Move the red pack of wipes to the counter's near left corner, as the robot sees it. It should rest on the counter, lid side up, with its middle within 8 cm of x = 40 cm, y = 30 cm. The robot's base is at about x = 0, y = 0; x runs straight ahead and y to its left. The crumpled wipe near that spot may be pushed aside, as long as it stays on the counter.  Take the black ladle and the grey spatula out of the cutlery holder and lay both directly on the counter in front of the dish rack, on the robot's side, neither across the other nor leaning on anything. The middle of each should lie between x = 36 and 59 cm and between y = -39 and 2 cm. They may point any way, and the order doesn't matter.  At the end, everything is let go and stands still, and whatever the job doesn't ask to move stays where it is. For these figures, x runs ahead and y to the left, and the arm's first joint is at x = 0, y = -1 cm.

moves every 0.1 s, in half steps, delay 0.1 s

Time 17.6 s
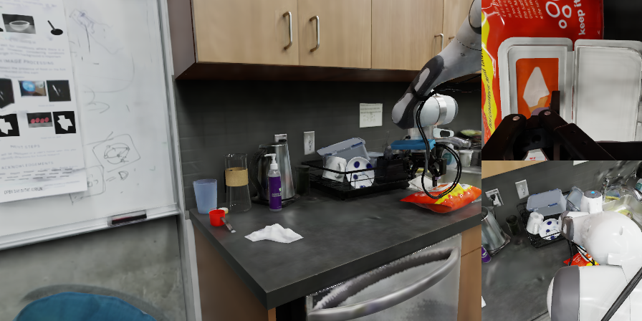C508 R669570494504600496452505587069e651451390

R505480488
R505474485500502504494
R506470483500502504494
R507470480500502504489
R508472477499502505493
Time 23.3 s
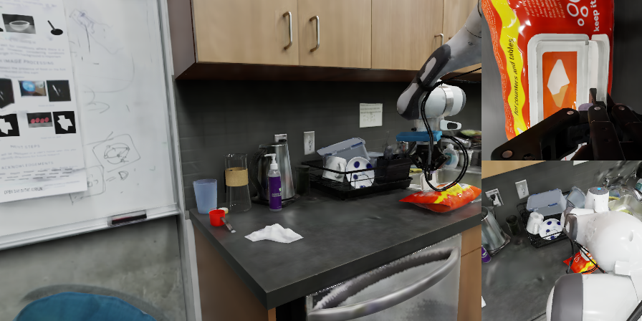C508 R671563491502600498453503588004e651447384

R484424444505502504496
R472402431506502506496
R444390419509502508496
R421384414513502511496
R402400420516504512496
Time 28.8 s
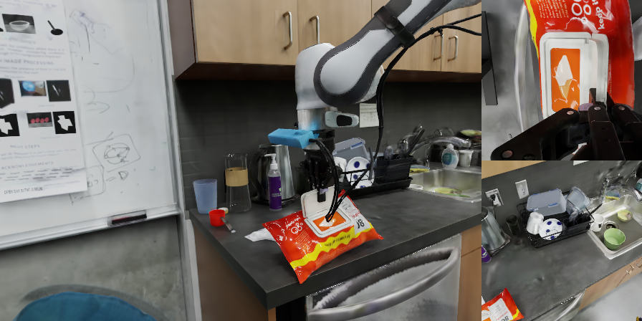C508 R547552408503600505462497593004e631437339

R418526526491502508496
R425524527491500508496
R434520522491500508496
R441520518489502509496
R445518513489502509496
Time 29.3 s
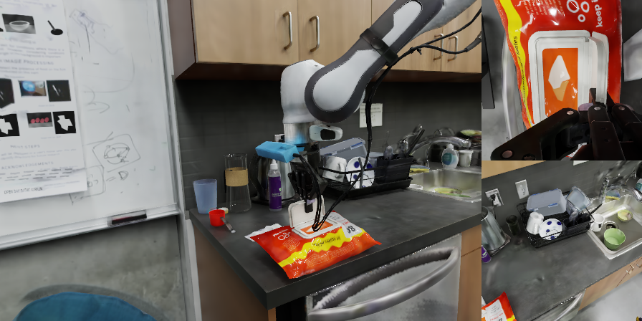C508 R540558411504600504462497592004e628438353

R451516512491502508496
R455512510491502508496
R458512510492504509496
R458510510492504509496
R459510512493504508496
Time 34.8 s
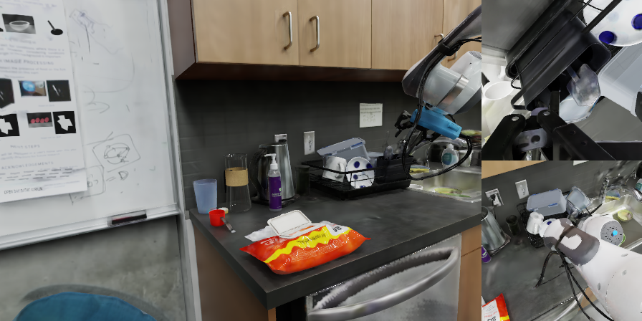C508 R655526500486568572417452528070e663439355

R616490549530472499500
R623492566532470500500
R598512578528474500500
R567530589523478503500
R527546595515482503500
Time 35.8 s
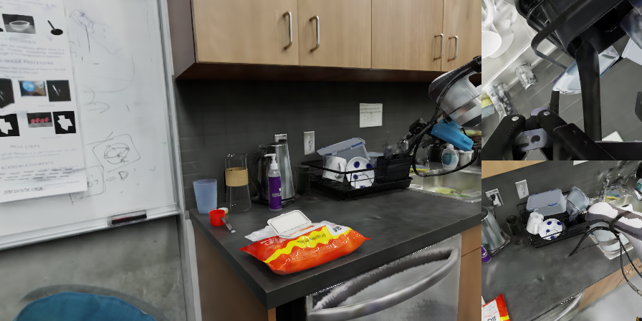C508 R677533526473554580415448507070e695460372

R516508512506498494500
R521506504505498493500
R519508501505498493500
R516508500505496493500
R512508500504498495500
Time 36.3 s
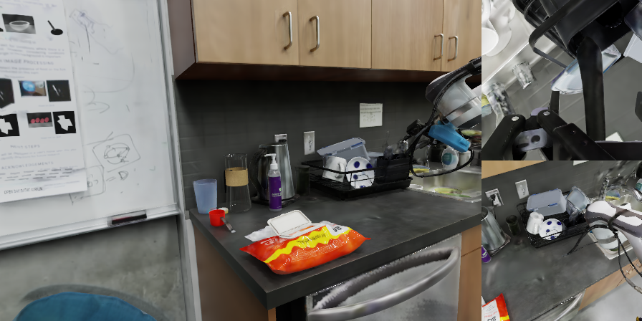C508 R677533528473554580414449506070e696461375

R509504500
R506502499
R503498498
R501496497
R499494498
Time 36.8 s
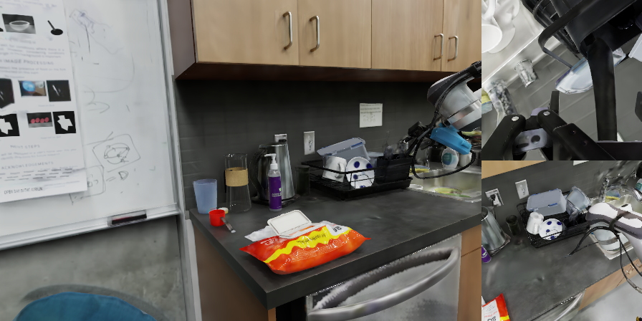C508 R679535529474553581413450504070e697463375

R496494498
R496496498
R498498497
hold
R498502497
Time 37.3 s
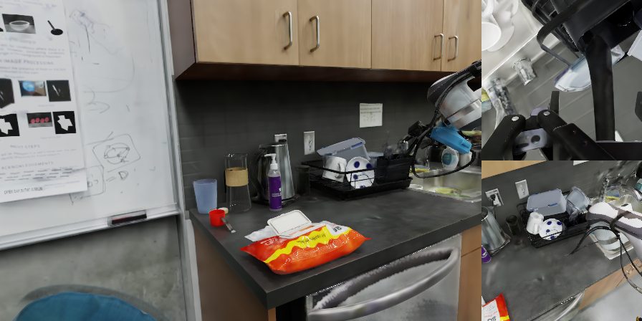C508 R679534529474552581413450504070e698463375

R498502497
R498502497
R498502497499500498460
R498502497499500498460
R498502497499500498460
R498502497499500498460
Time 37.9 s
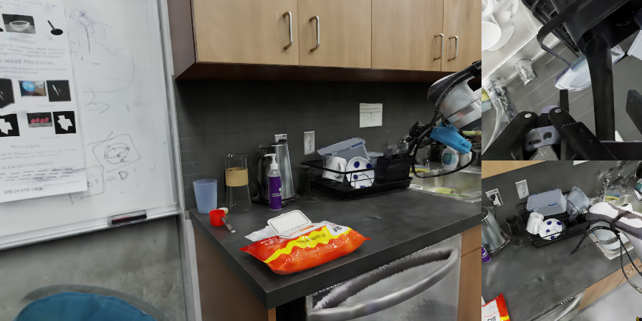C508 R679534529474552581413450504051e698463375

R499502498499500498460
R501500497499500498464
R501500497499500498475
R502500499500500500481
R502500499500500500481
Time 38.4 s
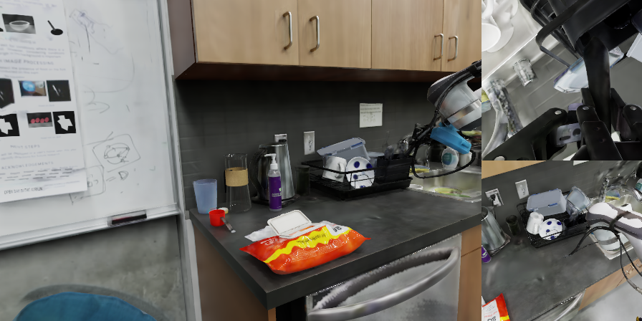C508 R678534529474553581413450504019e697463375

R502500499500500500481
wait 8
R500480493
R497460486
R501434481
R504414479
R508400477
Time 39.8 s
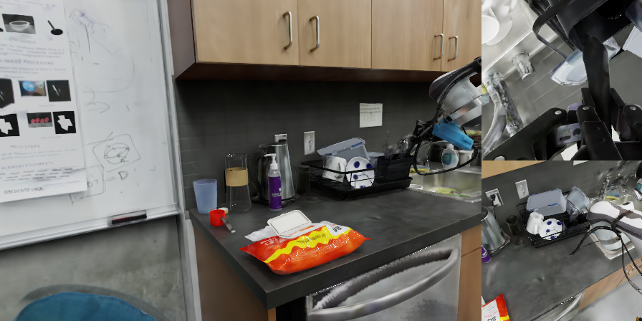C508 R679529527474552582413451503019e697460372

R512392477
R514386476495502503490
R517380477495502503490
R513388474490502503490
R509398472485502506490
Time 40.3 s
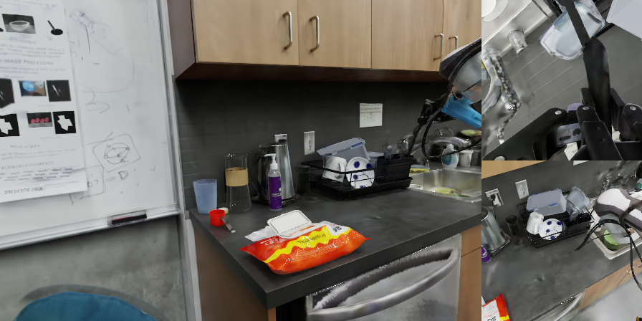C508 R683509522474552581412452503019e689451362

R499436462473504509490
R491468452462508510490
R482496444455510510490
R477510439450510510490
R473520441448512509490
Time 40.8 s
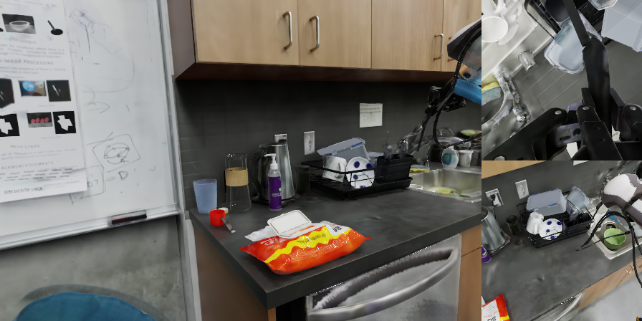C508 R683503512473566570414451513019e676442355

R474526443446512510490
R477530451448512509490
R475532457448510509490
R476538466449510508490
R472540475449510508490
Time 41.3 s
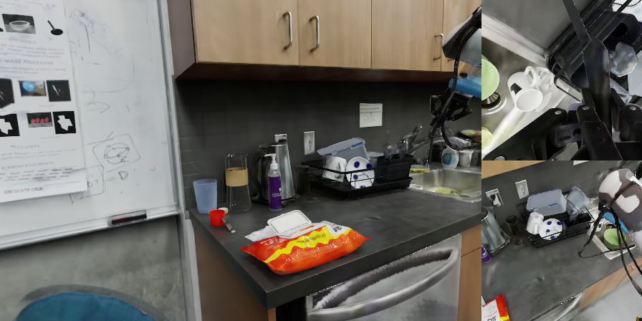C508 R680516499472586544418455535019e663439358

R470516492467506507490
R465528499470504512490
R466542501468504516490
R471538505471504519490
R465550511468504521490
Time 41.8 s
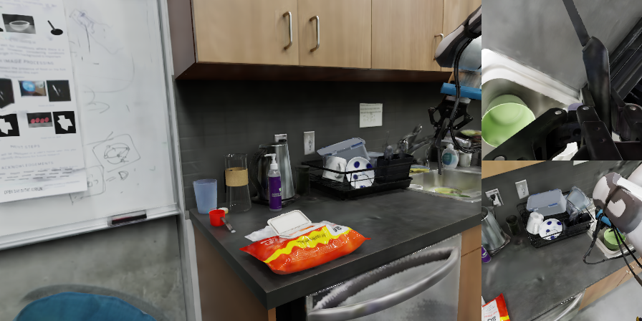C508 R679526492476595521419469550019e666441364

R465560511466506522490
R465552515470504520490
R463560516467506519490
R464566514463506519490
R468556516468506516490
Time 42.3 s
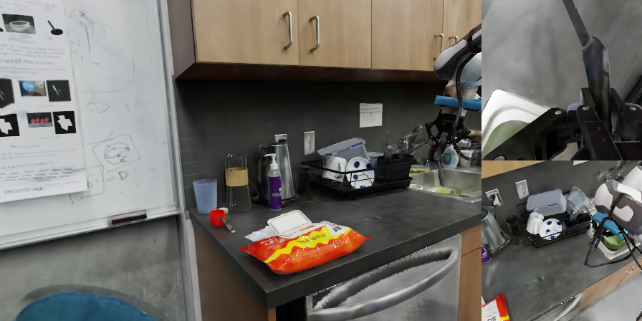C508 R676539488472596501423477559019e678448371

R466564517466506517490
R467570514462508517490
R468560516467506514490
R466568517464506514490
R467576514460506514490
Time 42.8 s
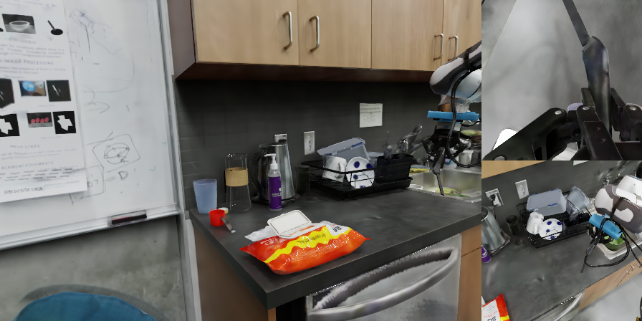C508 R674552485467592481426486565019e686458381

R469564515463506512490
R469572518466506513490
R469572518469506511490
R473558518475506509490
R474552519482504508490
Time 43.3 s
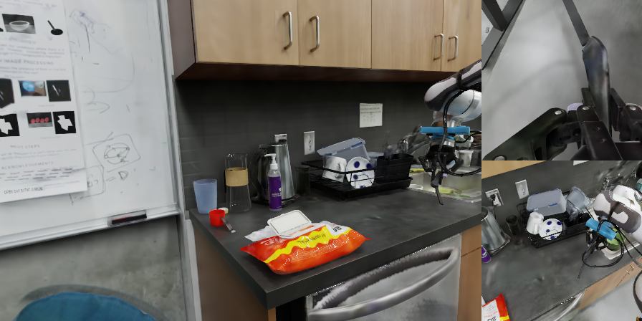C508 R671566482462585464428497569019e690471392

R478544522488504507490
R480538521491502505490
R480526518493502504490
R480524518495502503490
R480520518
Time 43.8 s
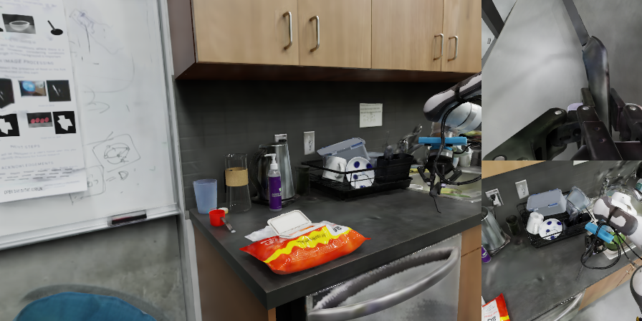C508 R671574482460583460429499570019e692478396

R480520518
R480522521
R480524521
R479526524
R480524525
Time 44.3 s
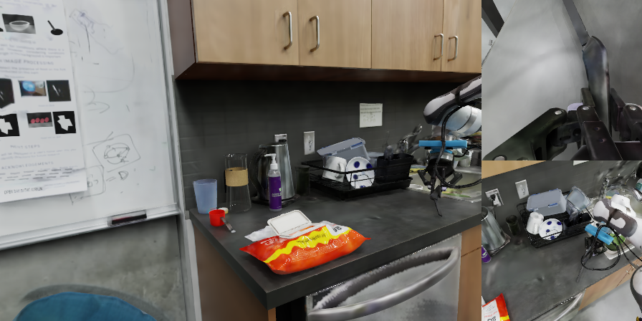C508 R671577482460582459429500570019e693479397

R480518525
R480512525
R480510525498502501526
R480510525498502501526
R480510525498502501526
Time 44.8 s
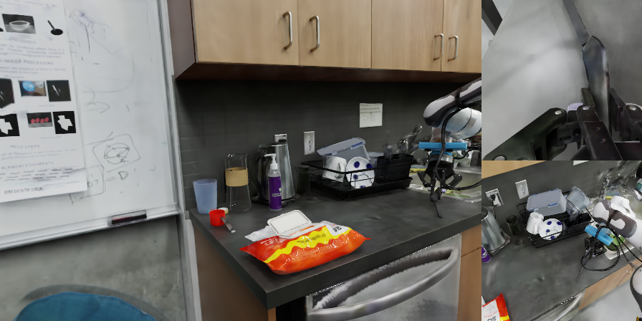C508 R671578482460582459429500570023e693480398

R481508520498502501517
R486506512498500501507
R494500506
hold
R504494495
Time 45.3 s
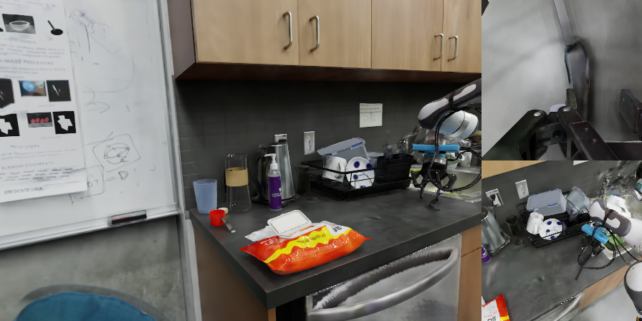C508 R668580485460582459429500570045e691483400

R503494494
R501496495
R499498494
R498498497
R498498497
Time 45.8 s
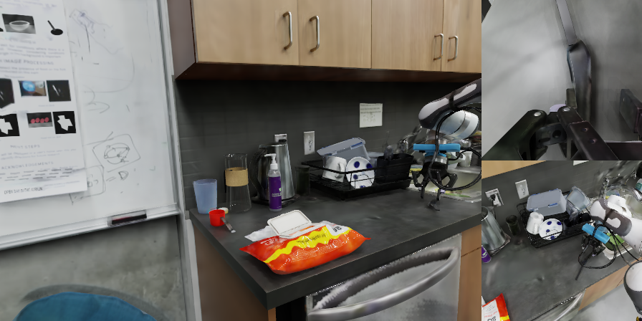C508 R668580485460581458429501571045e692483401

R498498497
R498498497
R498498497
R498498497
R498498497
R498498497
R498498497
R498498497
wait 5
R501458502504498500540
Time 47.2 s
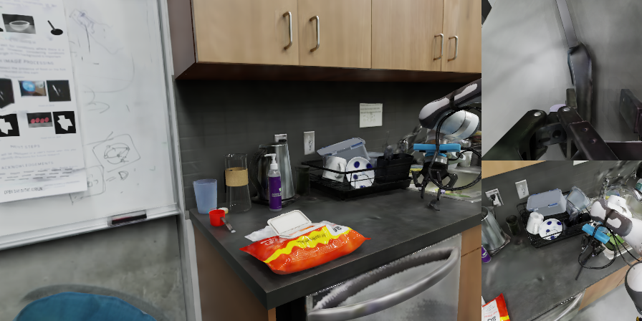C508 R668579485459581458429501570045e692483400

R502416503508496498540
R500396509523486496540
R501392511539478492531
R500404509551470489521
R503418510558464485511
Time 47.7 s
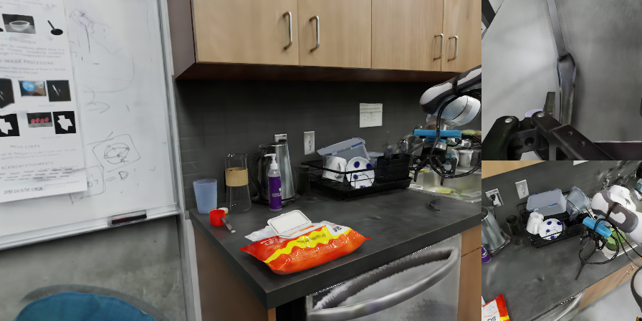C508 R667565488461586467425492566082e692475394

R506430506562462483500
R508434507564460482500
R509438508563462480500
R511438512563462480500
R511442519563462480500
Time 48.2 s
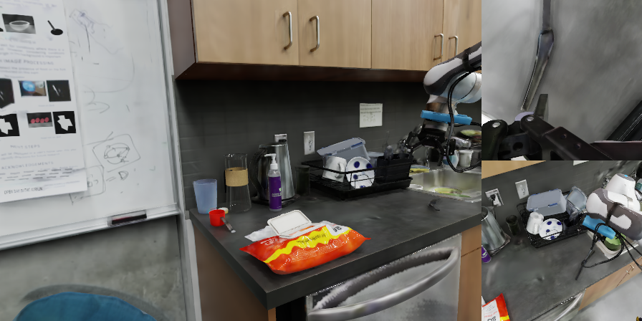C508 R665549492470595495413475542089e690459378

R508444526565460481500
R504448535565460481500
R500452539566462483500
R496456549567462485500
R491460553566460487500
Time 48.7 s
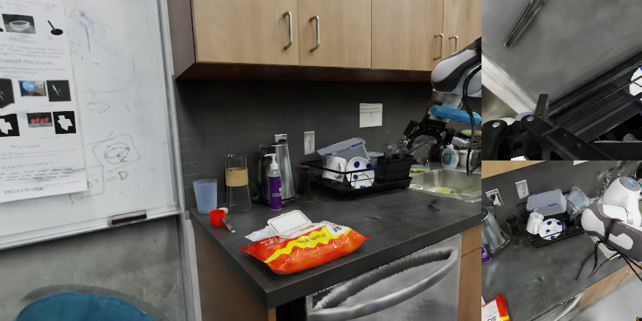C508 R664539496477594526404473511089e688451364

R486464561567460489500
R480464566568458491500
R476466571570458494500
R475470574569458495500
R475478577565460497500
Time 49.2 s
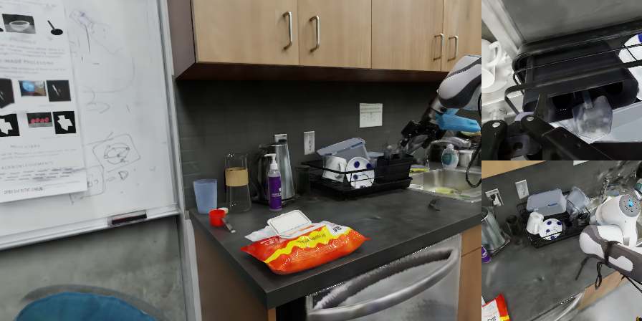C508 R662535505477580555403486480089e693453361

R469484582564460498500
R465498587551468501500
R462512591540474502500
R463524597527484503500
R466530602519490501500
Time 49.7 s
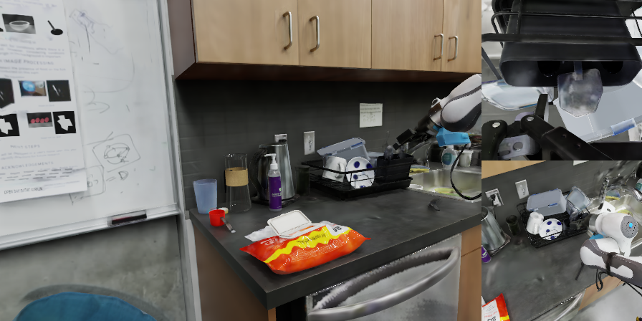C508 R656537515467563570409497459089e700462368

R472528597514494501500
R479524588512496500500
R491512569511498499500
R502504552509498500500
R507496540509498500500
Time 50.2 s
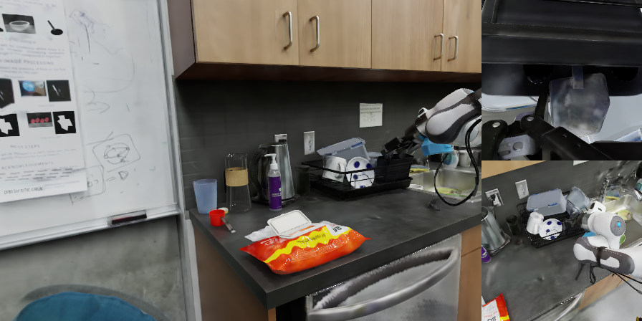C508 R650543525464560571410498457089e699468380

R509494532509498500500
R508494530509498500500
R507496528509498500500
R503498526507498500500
R499500519
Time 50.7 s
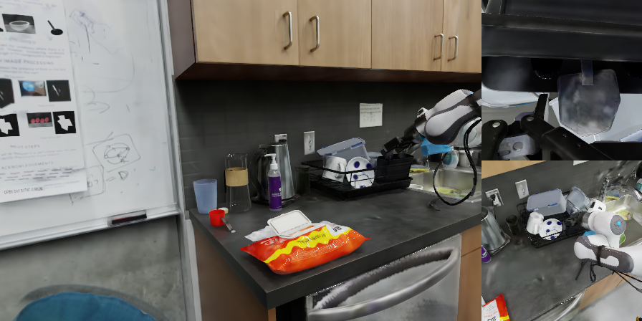C508 R652542528465559573410499457089e700470381

R498500513
R499498505
hold
R501496497
R501496495
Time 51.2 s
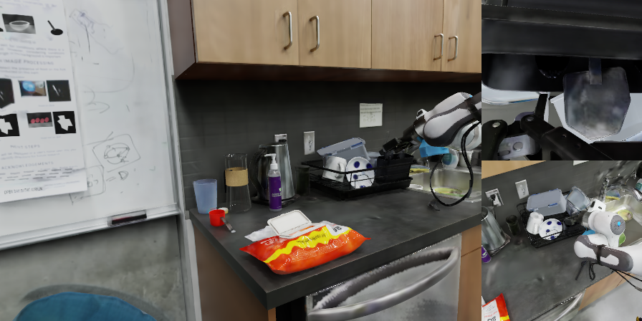C508 R651543530463557574410499456089e701473383

R501498495
R500498496
R500498496
R500498496
R500498496
R500498496
R500498496
R500500496
R500502496
R499502494
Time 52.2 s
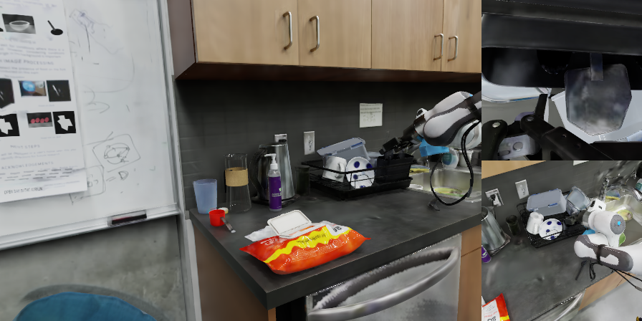C508 R652542530464557574410500456089e700472383

R499504494
R500502496
R502502496
R503500498
R503500498
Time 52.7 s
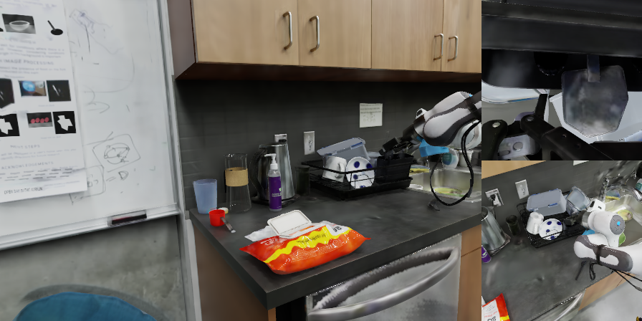C508 R651542530464557574410500455089e700472383

hold
hold
hold
hold
hold
hold
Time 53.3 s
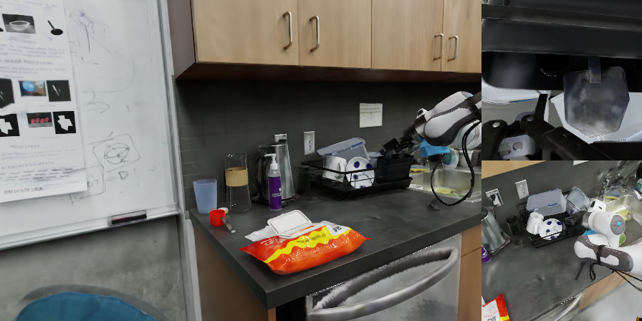C508 R652542530464557574410500456089e700472383

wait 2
R500502500500500500460
R500502500500500500460
R500500500500500500460
R500500500500500500460
R500500500500500500460
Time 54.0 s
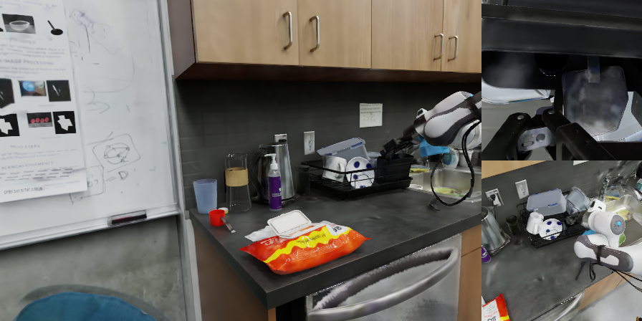C508 R652542529464557574410500456060e700472383

R500502500500500500460
R500502500500500500460
R500502500500500500460
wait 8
R504482500
R510462501
R512434500
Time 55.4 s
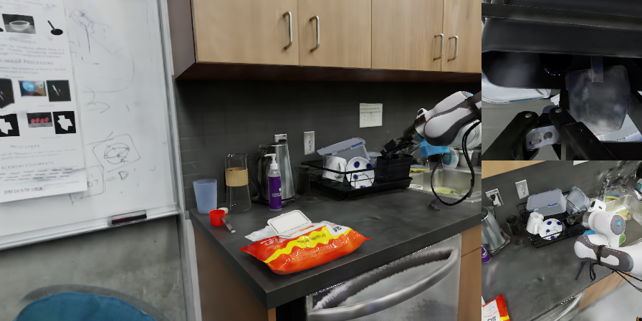C508 R652542529464557574410500456056e700471382

R512410500
R510392501
R508384502
R507374505
R508368507
